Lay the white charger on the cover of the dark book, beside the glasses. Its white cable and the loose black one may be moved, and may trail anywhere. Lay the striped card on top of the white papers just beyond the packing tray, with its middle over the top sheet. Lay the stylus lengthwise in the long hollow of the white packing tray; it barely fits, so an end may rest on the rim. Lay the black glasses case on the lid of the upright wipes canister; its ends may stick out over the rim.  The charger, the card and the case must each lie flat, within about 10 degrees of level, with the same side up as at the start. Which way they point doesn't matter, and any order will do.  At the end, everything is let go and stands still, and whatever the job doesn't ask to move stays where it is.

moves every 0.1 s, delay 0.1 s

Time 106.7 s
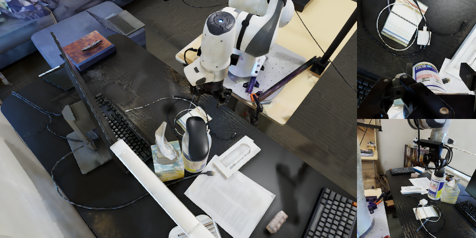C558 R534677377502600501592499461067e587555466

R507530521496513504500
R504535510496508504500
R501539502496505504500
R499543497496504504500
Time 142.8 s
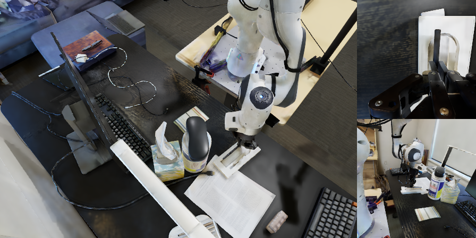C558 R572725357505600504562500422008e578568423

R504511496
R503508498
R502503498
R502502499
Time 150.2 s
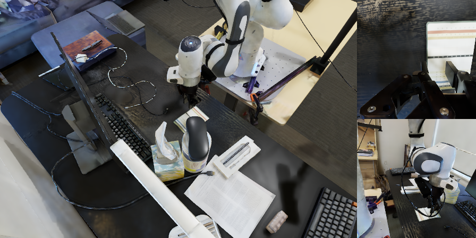C558 R517719406501600500563500423031e566560445

R486506497
R488506498
R492505498
R497503497
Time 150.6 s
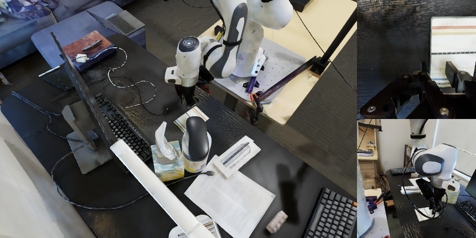C558 R514720406499600499564500423031e565561444

R500501498
R501499498
R501498500
R501498500
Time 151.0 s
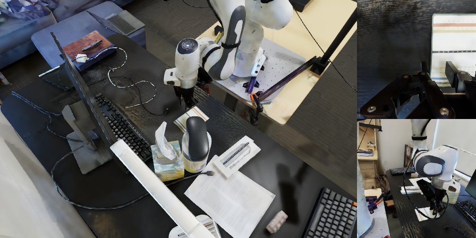C558 R513721405499600500565500424031e564562443

R501498501
R501498501
R501498501
R501498500
R501498500
R501498500
R501498500
R501498500
R502498500
R502498501
R502499501
R502500501
R503500502
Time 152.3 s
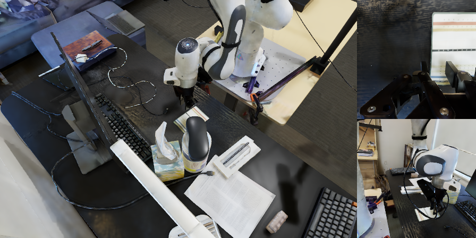C558 R513721405499600499565500424031e564561443

R502500501
hold
hold
hold
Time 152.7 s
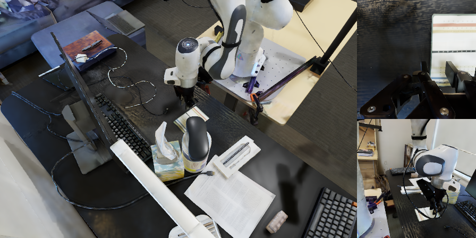C558 R514721406499600499565500424031e564561443

hold
R501511501
R501520501
R500521501
R498526502
R496528502
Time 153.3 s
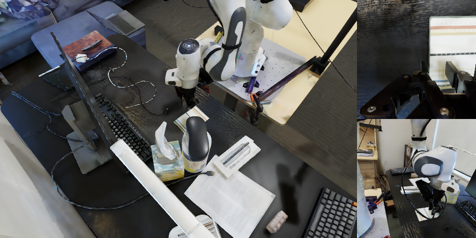C558 R515724406500600499564499423031e563562441

R495525501
R494524500
R492523499
R491522497
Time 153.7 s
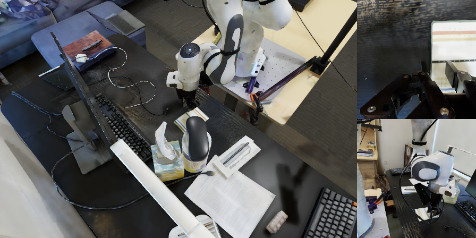C558 R516728407500600499564500423031e560565438

R491520497
R491520496
R492520496
R492520497
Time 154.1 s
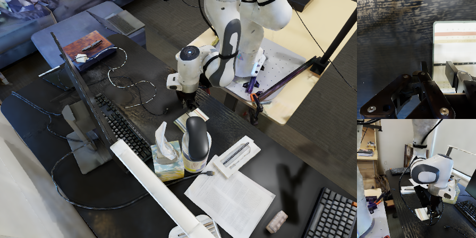C558 R516731407500600499564500423031e557567436

R492519497
R492516497
R492514497
R493511497
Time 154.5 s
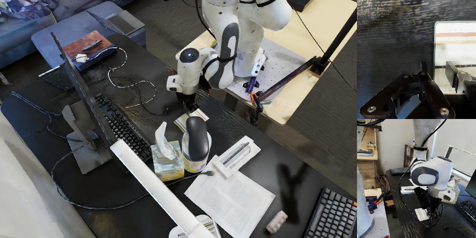C558 R516733407500600500564500423031e554568435

R493510497
R493510497500499500468
R493510497500499500468
R494509498500499500471
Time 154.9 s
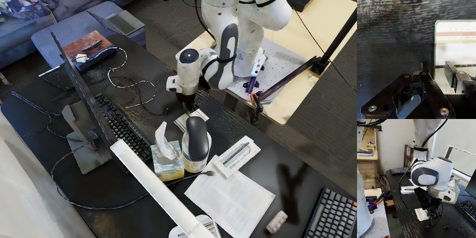C558 R515734406500600499564500423019e553569434

R496507498501499500480
R498505499501500500490
R499501499500500500491
R500499500500500500491
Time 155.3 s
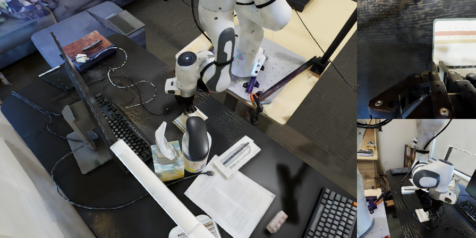C558 R514736406500600500565500424008e552571433

R500498500500500501491
R500498500
R500498500
R501498501
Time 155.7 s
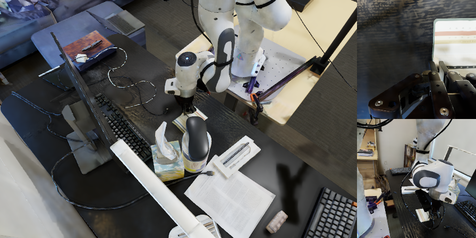C558 R514736405500600500565500424008e551571432

R501498502
R501498502
R501498502
R501498502
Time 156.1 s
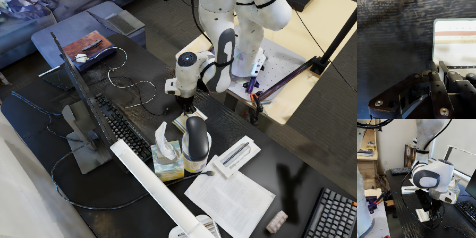C558 R514736406499600500565500424008e552571432

R501498501
R502498501
R502498501
R502498501
R502498501
R502498501
hold
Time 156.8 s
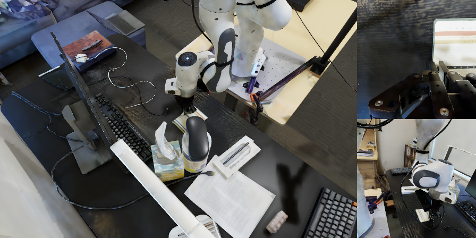C558 R514736406499600500565500424008e552571432

hold
hold
R500490499
R500481499
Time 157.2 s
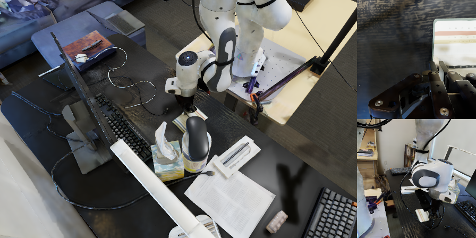C558 R514736406499600500565500424008e554569433

R502461498
R505445497
R509431495
R513423494
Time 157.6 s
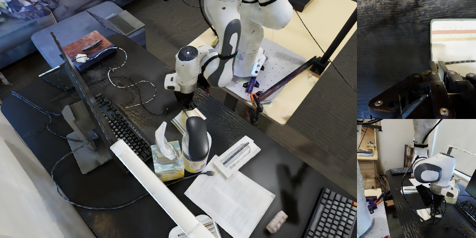C558 R513727405498600500564501423008e560565438

R526428488
R537436482
R543454479
R544470477
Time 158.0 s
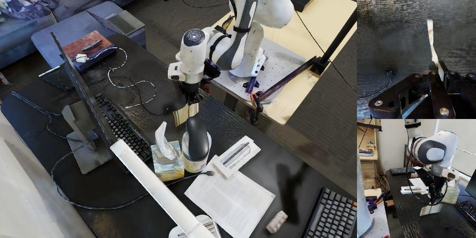C558 R521705398499600499564499423008e575556456

R542481477
R538488477
R536489476
R534490475
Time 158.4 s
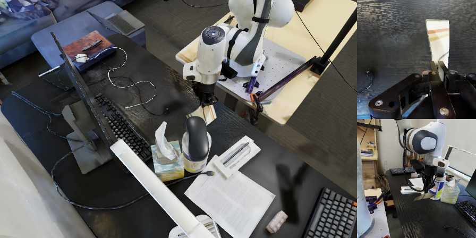C558 R533701392500600498564499423008e582555462

R534490472
R534490470502499500491
R533490467502498499491
R532491464502497499492
